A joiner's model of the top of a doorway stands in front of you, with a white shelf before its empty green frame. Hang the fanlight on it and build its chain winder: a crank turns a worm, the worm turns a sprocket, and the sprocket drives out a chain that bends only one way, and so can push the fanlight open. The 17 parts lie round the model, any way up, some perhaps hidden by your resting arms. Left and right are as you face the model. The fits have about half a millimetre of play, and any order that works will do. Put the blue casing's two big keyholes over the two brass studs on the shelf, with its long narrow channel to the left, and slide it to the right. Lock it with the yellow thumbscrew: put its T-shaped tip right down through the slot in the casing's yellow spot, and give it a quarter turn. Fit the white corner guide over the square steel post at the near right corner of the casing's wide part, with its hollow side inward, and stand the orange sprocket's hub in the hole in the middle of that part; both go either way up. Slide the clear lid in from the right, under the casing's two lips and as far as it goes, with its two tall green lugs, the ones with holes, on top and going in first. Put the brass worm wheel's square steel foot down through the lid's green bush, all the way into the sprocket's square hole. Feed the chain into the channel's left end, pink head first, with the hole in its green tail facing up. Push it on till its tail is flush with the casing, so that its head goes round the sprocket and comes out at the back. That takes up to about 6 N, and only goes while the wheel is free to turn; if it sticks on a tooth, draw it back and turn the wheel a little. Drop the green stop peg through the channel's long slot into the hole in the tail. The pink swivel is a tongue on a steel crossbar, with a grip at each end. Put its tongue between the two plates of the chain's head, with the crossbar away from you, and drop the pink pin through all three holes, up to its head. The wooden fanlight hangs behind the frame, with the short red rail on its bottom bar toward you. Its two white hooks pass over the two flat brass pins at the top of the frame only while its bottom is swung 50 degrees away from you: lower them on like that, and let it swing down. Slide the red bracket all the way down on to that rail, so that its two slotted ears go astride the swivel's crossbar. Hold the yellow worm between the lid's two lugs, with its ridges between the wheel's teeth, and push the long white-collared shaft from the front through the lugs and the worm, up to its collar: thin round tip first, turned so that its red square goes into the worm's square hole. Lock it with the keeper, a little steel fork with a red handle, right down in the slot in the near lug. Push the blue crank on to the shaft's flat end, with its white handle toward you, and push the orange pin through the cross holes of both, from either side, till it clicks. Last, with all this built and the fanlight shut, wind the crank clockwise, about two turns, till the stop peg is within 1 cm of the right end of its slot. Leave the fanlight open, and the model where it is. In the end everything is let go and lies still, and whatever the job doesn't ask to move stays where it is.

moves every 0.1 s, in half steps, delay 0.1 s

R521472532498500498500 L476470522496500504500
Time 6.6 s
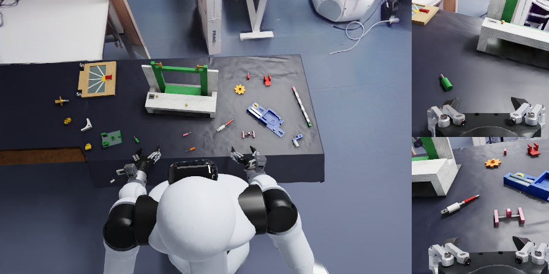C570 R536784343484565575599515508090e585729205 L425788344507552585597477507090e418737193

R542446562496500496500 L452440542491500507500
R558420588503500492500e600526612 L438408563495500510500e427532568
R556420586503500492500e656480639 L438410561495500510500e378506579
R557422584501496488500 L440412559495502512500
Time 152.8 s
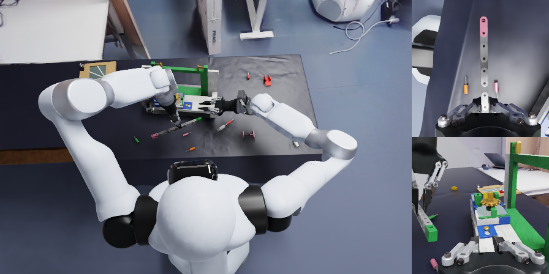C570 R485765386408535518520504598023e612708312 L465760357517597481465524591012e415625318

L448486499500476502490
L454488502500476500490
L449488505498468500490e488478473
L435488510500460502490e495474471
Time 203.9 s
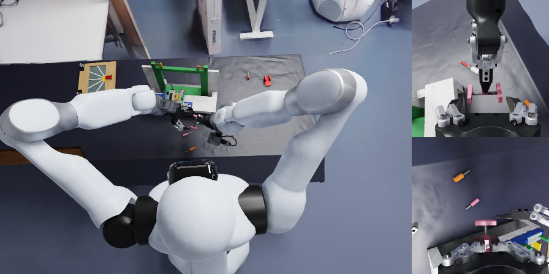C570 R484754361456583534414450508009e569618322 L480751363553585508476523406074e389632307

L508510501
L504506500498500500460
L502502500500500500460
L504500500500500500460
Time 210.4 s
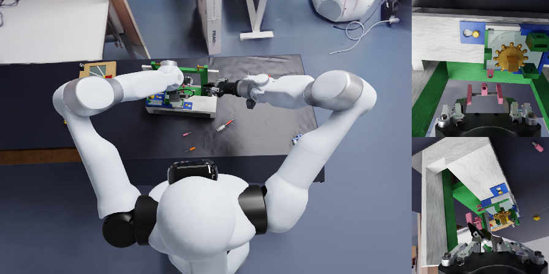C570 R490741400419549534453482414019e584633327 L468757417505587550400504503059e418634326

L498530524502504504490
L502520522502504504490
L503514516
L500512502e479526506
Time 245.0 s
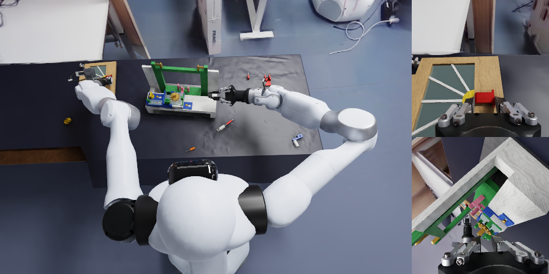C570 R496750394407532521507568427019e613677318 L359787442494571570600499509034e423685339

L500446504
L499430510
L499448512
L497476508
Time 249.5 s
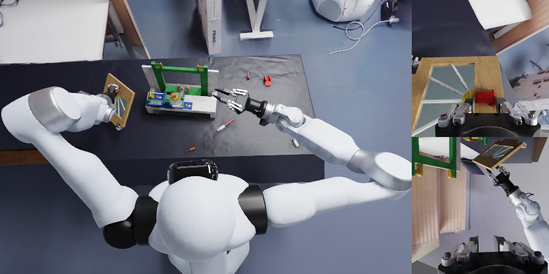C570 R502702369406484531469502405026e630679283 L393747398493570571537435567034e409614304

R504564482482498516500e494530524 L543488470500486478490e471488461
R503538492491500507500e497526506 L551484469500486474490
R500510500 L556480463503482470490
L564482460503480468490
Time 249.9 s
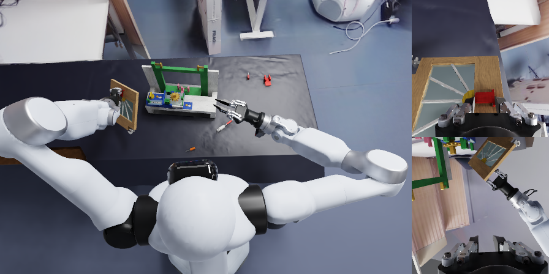C570 R503712366408478531470490405026e629682286 L401743391496570571515430570034e404611295

L564484462501480468490
L566484464501482466490
L564484464501482466490
L561484466499482466490
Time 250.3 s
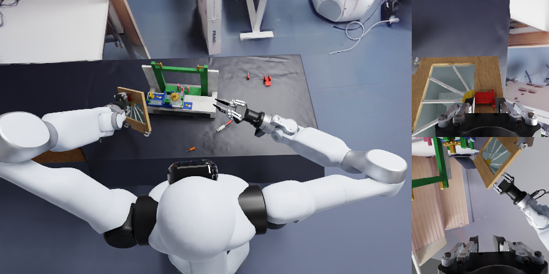C570 R503711366408478531470490405026e629683287 L411740384500570571487429570034e398609286

L563484468499484468490
L561486471499484468490
L561488471497484466490
Re501510492 L561488473497484466490
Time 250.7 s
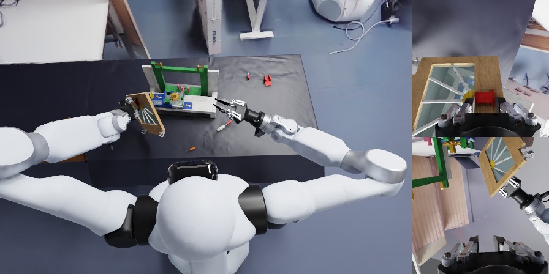C570 R503711366408478531470490405026e629683286 L423738376507571570458438567034e390611278

Re501512492 L561488473497484466490
L561490475497486464490
L560490479495486463490
L556492481493486465490
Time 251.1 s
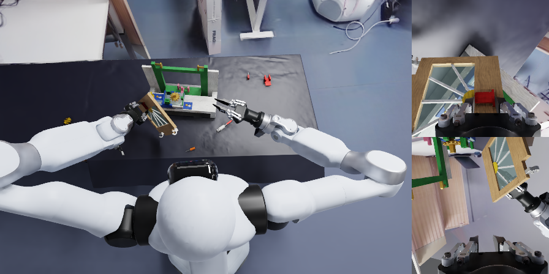C570 R503711366408478531470490405026e629684286 L433736371516571569436454562034e384615273

L558490483495486465490
L556492485493486465490
L556494485491488465490
L553494487491488465490e465538493
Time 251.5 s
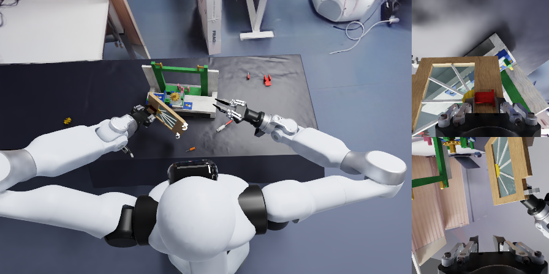C570 R503711366408478531470490405026e629684286 L441735368524570567422472557034e378620271

L553496489491488465490e464542495
L551498491489488465490
L549496492487490465490
L547496496487490465490
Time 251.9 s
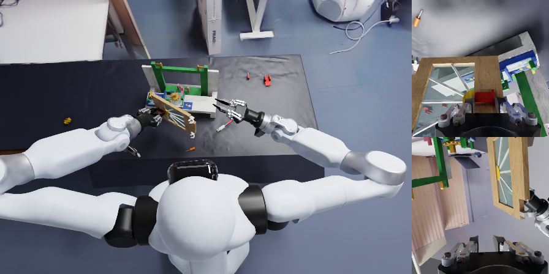C570 R503711366408478531470490405026e629684286 L450735366534569564413497550034e372627270

Re501510492 L542496502487488465490
Re501512492 L542498502485488466490
L540496504485490466490
L539496508485490466490
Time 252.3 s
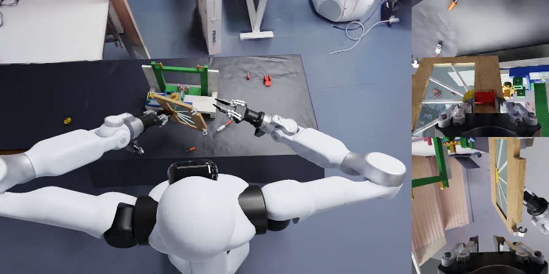C570 R503711366408478531470490405026e629685285 L458735365545567559412524541034e368633272

L535498509483490466490
L535500509483492468490
L533502511483492468490
L521500508490494481490
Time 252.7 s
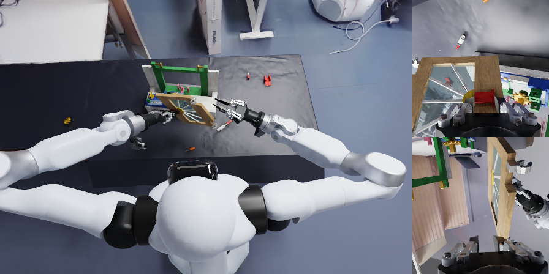C570 R503711366408478531470490405026e629686285 L464736367557562554418549530034e366639275

L517498510489496485490
L521496510488496481490
L519498514488496481490
L513500507493498489490
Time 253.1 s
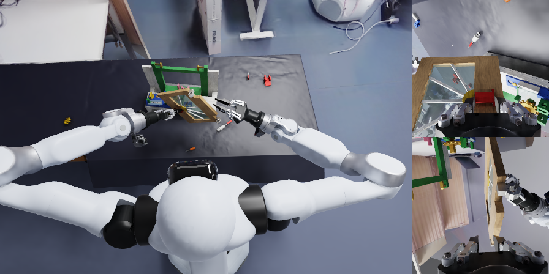C570 R503711366408478531470490405026e629686285 L467736368563560550424562521034e366641279

L513498507495498491490
L518498506491496487490
Re501510492 L519498510489496485490
Re501510492 L519498510489498485490
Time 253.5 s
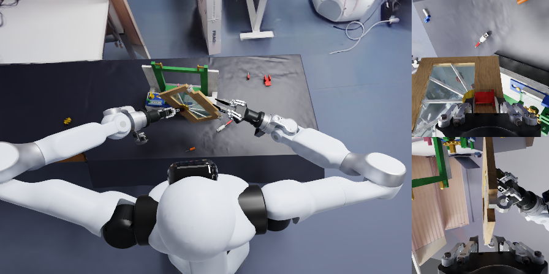C570 R503711366408478531470490405026e629686285 L469737370566558548429569514034e366643281

L513496507495498489490
L506496505
L506494501
L506494501
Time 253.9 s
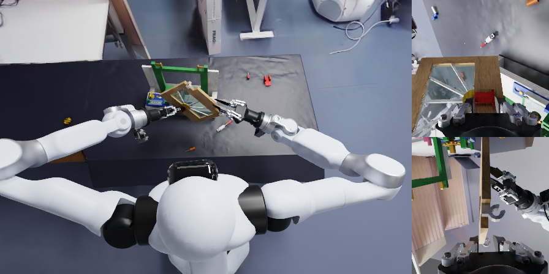C570 R503711366408478531470490405026e629687284 L470737371568556547432573511034e366644283

L506494501
L506494501
L506496499
L504498498
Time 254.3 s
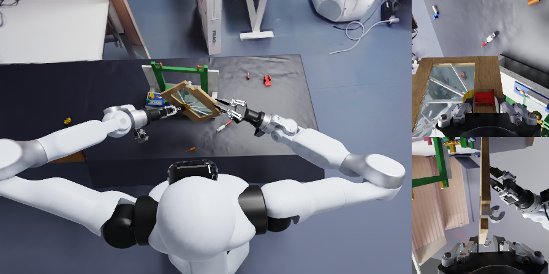C570 R503711366408478531470490405026e629687284 L471736371568556547433573511034e366644283

hold
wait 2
R485496507498500500500
R473494512
R467488511498498502500
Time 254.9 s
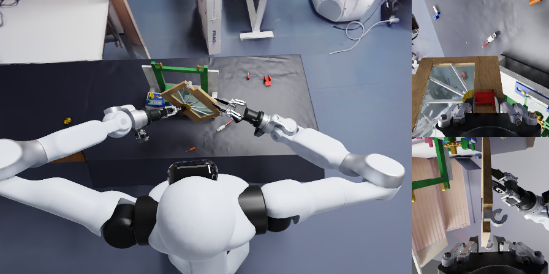C570 R500711367408479532470489405026e629688285 L471736371569556547433573511034e366644283

R477492508
R481492506
R483494506
R484494505
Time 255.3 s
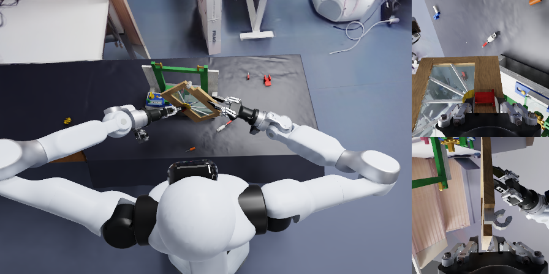C570 R497710369408479532470488405026e628690288 L471736371569556547433573511034e366644283

R486494505e495518506
R486494505e496520504
R486494505
R488496503
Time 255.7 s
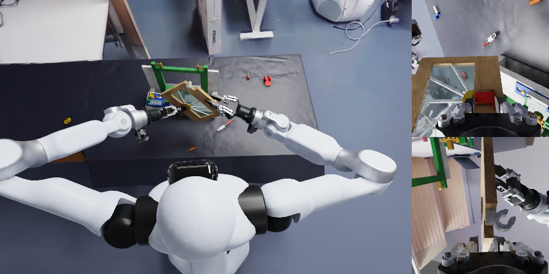C570 R494710370408479531471488405026e627692289 L471736371569556547433573511034e366644283

R492498499500500502474
R496498500500500502474
R498498498500500500484
R498498500500500500489
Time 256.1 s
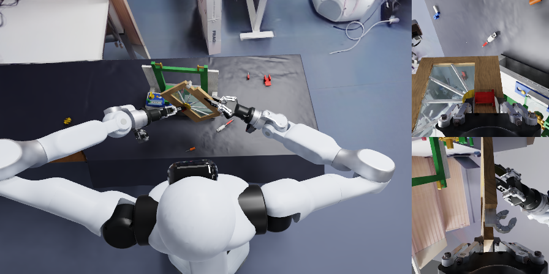C570 R493709370408478531471488405012e627693290 L471736371569556547433573511034e366644283

R498498500500500500489
R498500500500500500489
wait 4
L500500500500502500514
L500500500500502500513
L502500500500500500511
hold
